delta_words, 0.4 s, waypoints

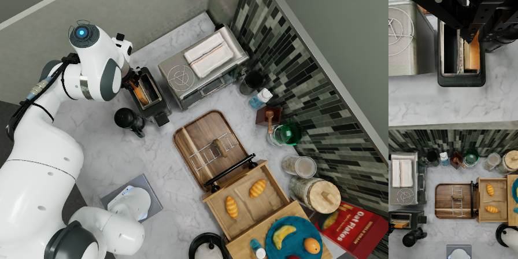R -251 777 260, 1 100 1, -88 1 -47, 13. Camera 1043, 1 100 10, 100 -1 0

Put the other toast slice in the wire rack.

R right 17 up 78 near 27 tipleft 1 close 13
